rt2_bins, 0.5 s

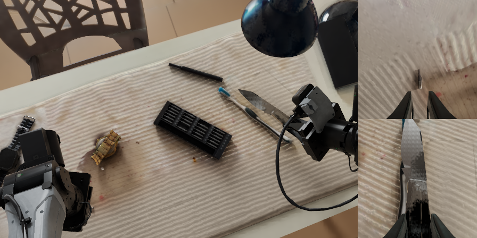R 311 -238 59, 60 35 -72, 48 -88 -2, 24. L 304 224 49, 0 -1 -100, 90 -43 1, 16. Camera 159 71 824, 30 -11 -95, -35 -94 0

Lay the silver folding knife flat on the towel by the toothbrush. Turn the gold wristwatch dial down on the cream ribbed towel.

0 146 171 127 127 128 135 223 128 128 128 128 128 128 217
